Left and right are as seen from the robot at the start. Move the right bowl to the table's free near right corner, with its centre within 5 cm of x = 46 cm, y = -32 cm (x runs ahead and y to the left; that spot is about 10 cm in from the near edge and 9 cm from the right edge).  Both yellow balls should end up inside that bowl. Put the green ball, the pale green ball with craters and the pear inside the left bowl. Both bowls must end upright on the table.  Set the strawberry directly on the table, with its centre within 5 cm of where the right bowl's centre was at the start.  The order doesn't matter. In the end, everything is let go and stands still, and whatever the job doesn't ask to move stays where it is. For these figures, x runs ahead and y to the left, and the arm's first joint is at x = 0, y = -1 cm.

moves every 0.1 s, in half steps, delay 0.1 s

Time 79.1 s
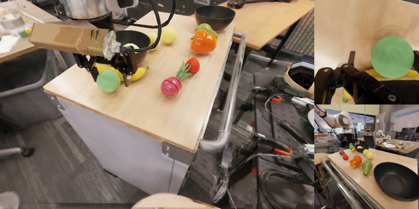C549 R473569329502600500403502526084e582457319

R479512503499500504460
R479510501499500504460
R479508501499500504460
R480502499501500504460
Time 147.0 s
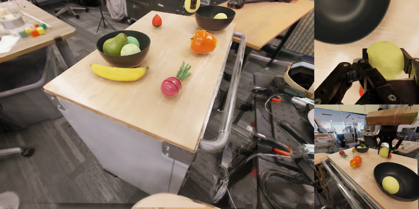C549 R540549424499600498473498404050e612442338

R586484548
R584494550
R573522543
R563546534
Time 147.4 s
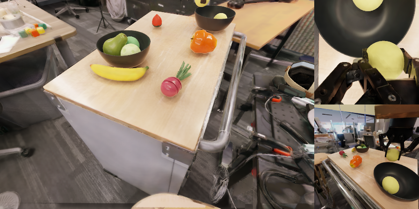C549 R552547433499600499473498404050e615442339

R540546519
R522558512
R508562508
R503562505
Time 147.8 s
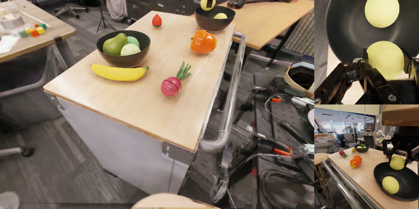C549 R557554435501600498474498403050e614443341

R503550505
R503542503
R501534502505500503490
R501530502505500503490
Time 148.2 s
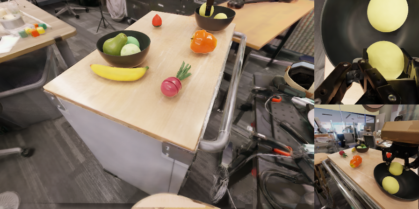C549 R557560435502600498474499403050e611444343

R501528502505500503490
R500526500
R500526500
R500526500
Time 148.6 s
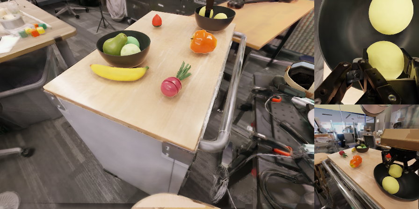C549 R558563436502600498474499403050e610445344

R500524500
R500518500
R500512500
R500508500
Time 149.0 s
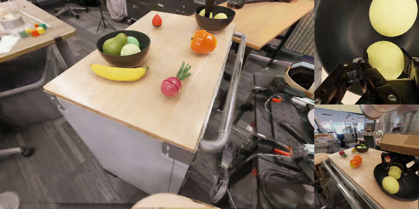C549 R558566436502600498474499403050e609446344

R500506500
R501504498
hold
R501498496
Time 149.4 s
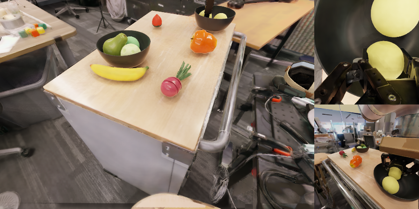C549 R557567436501600500474500403050e609446344

R501494496
R501494496
R501492498
R501494498
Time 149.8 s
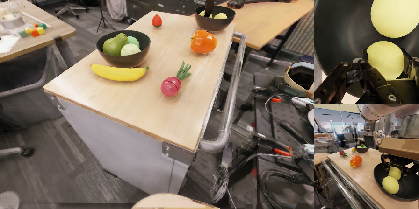C549 R557567436500600501474501403050e609445344

R501496498
hold
hold
hold
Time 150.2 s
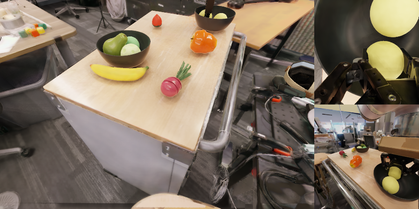C549 R557566436500600501474501403050e610445344

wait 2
R502500501500500500522
R502500501500500500522
R502500501500500500522
R500500500500500500515
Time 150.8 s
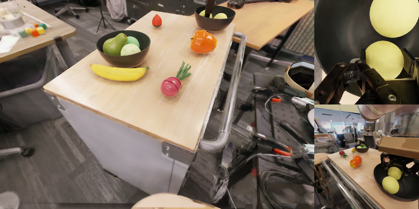C549 R558566436500600501474500403060e610445344

R500500500500500500506
hold
hold
hold
